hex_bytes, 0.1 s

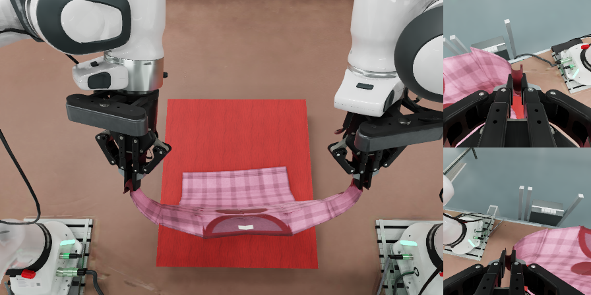R 242 608 145, 10 79 -60, -98 0 -17, 12. L -168 599 142, -13 68 -72, -96 10 28, 12. Camera 1033, -2 95 32, 100 2 0

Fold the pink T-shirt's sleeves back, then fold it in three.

8D782C7D17D78AF7EBFFC8DE7D27F28248AA810FE8
